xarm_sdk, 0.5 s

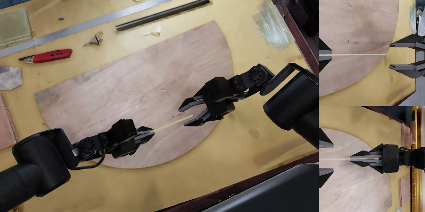R 280 -68 142, 0 79 -62, 100 0 0, 34. L 283 47 75, 0 -78 -62, -100 0 0, 2. Camera 167 57 822, 24 -9 -97, -37 -93 0
right.set_servo_cartesian([280.5, -68.5, 142.0, 180.0, -51.9, 89.8])
right.set_gripper_position(274)
left.set_servo_cartesian([283.3, 46.6, 74.5, -179.8, -51.4, -90.1])
left.set_gripper_position(16)

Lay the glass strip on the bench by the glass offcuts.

right.set_servo_cartesian([281.9, -55.3, 98.8, 180.3, -52.0, 89.6])
right.set_gripper_position(271)
left.set_servo_cartesian([283.0, 46.6, 74.4, -179.9, -51.4, -90.1])
left.set_gripper_position(0)
